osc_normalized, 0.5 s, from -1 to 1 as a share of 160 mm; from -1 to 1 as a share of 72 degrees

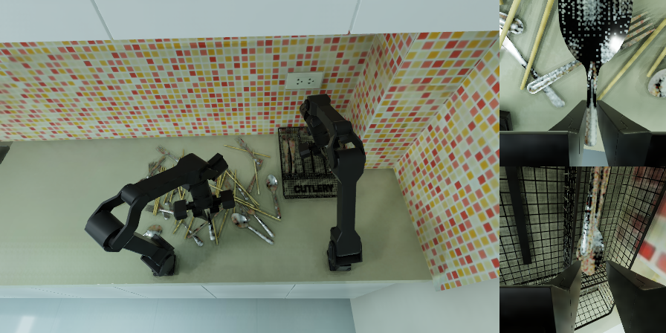R 365 -306 68, -23 -43 -87, 9 -90 42, 22. L 135 137 73, -22 -3 -97, 21 -98 -2, 8. Camera -192 -15 896, 54 1 -84, -2 -100 -3

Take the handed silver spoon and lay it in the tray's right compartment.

[-0.351, 0.618, 0.172, 0.296, -0.241, 0.261, 0.46, 0.461, -0.422, 0.122, 0.047, -0.056, 0.252, 1.00]
